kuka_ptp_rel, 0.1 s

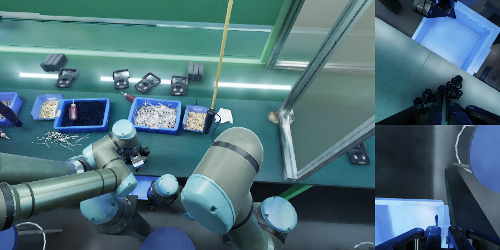R joints 150 -60 139 -188 -82 -29, 83 181 -57, 3 34 -94, -100 0 -3, 7. L joints 42 -112 159 -137 -91 -77, 233 245 15, -1 0 -100, -51 86 1, 6. Camera -140 8 1002, 51 1 -86, 5 -100 1

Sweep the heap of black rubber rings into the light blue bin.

R: GRIP(0.0)
L: PTP_REL {A1 -1.87, A2 -1.35, A3 0.47, A4 0.89, A5 0.00, A6 -1.87}
L: GRIP(6.7)
